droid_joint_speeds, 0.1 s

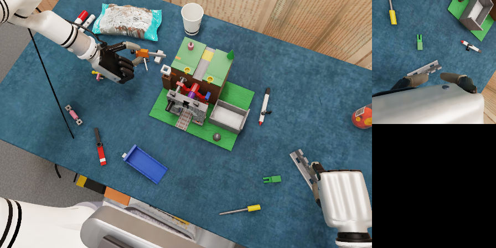R joints 28 -75 -33 -93 -85 109 -26, 292 -302 185, 32 19 -93, 79 48 38, 20, tips -4 75 124, -2 120 131, -9 86 77, -27 86 72, -46 90 69. L joints -61 -75 11 -41 160 58 101, 464 240 138, 73 -68 -1, -16 -16 -97, 21, tips -2 73 133, 0 119 140, 10 86 85, 28 87 81, 46 93 78. Camera 132 -46 767, 28 11 -95, 39 -92 0

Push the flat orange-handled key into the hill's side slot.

[0.00, 0.00, 0.00, 0.00, 0.00, 0.00, 0.00, 0.72, 0.000, 0.000, 0.000, 0.000, 0.000, 0.000, 0.000, 0.000, 0.000, 0.000, 0.000, 0.000, 0.000, 0.000, 0.000, -0.09, -0.28, -0.07, 0.14, 0.10, -0.51, 0.51, 1.00, 0.000, 0.000, 0.000, 0.000, 0.000, 0.000, 0.000, 0.000, 0.000, 0.000, 0.000, 0.000, 0.000, 0.000, 0.000]
